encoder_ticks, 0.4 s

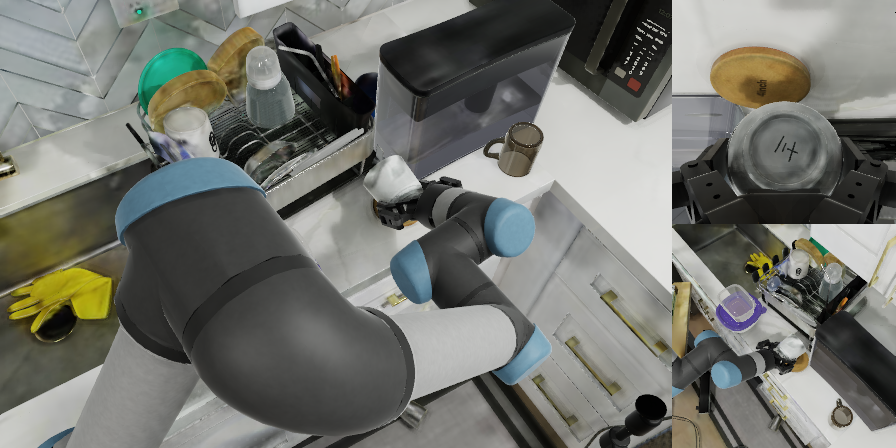R joints -231 -55 100 -139 -39 94, 647 -287 323, 63 45 -63, -60 80 -2, 78. Camera 25 -220 1144, 56 5 -83, 8 -100 0
-583,1419,3190,467,1603,3112,78

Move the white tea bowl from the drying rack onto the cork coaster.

-580,1466,3190,408,1611,3145,38
